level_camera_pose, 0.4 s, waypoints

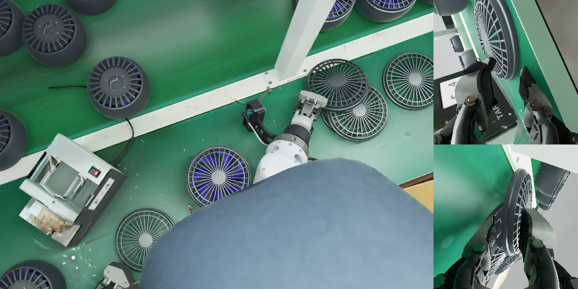R 208 989 262, 41 50 76, 7 -85 52, 26. L -195 1001 -101, 46 47 75, -24 88 -40, 25. Camera 1024, 0 99 17, 100 0 0
R552747316541550576507415552026 L451750225546547575476588460025

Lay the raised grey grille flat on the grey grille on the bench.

R554748318541551576507415553019 L451750225546547575476588460026
